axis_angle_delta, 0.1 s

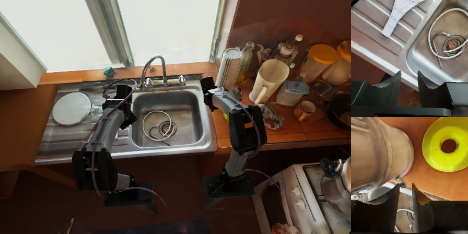R 399 -236 255, 41 -54 -74, -91 -16 -39, 22. L 289 229 303, 37 27 -89, 57 -82 -1, 30. Camera -162 12 1085, 52 -2 -86, -8 -100 -2

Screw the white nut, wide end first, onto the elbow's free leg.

right position: 0.0 0.9 1.0; rotation: 0.27 -0.96 0.00 1.5; gripper: 2.1
left position: 0.0 0.0 0.0; gripper: 3.1
